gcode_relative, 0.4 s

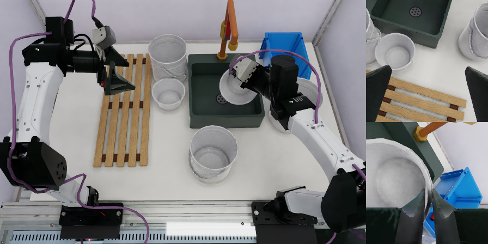R 394 -199 246, 83 42 -36, 54 -51 67, 8. L 327 163 318, 23 -91 -34, -96 -28 9, 87. Camera -171 1 943, 48 1 -88, 0 -100 -1

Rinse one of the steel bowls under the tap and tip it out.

T1 G91 G1 X-3.2 Y15.5 Z0.5 A-10.4 B-11.0 C6.5 S0.0
T2 G91 G1 X0.0 Y0.0 Z0.0 A0.0 B0.0 C0.0 S87.2
